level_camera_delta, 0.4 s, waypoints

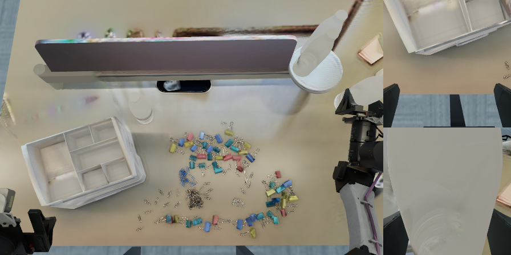R 485 721 279, 17 -15 97, 99 0 -17, 65. L -352 643 -54, 1 76 65, 100 -1 0, 87. Camera 1002, 1 97 24, 100 -1 0

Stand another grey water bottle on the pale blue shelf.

R500523597494500502477 L500500500500500500500
